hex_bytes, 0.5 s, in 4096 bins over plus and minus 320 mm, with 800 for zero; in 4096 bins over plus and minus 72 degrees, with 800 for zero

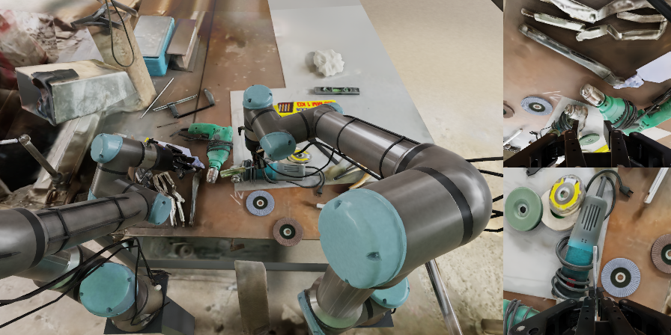R 8 833 561, 0 100 0, 25 0 -97, 5. L -202 818 554, 57 75 34, -53 2 85, 39. Camera 969, -1 83 55, 100 1 0

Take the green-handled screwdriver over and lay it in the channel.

801800802800800800FFC7877738588787D68988E7
